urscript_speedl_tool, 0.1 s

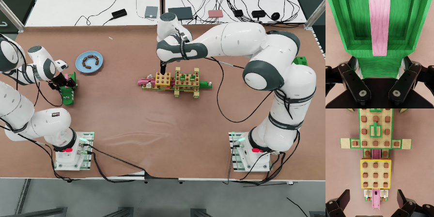R -16 898 685, -6 100 0, -7 -1 -100, 88. L -658 1043 619, 1 99 -10, 99 1 17, 82. Camera 1087, -2 91 42, 100 2 0

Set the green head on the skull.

speedl(in_tool([0.000, 0.000, 0.000, 0.00, 0.00, 0.00]), a=5) # right
rq_move(0) # right
speedl(in_tool([0.000, 0.000, 0.000, 0.00, 0.00, 0.00]), a=5) # left
rq_move(134) # left
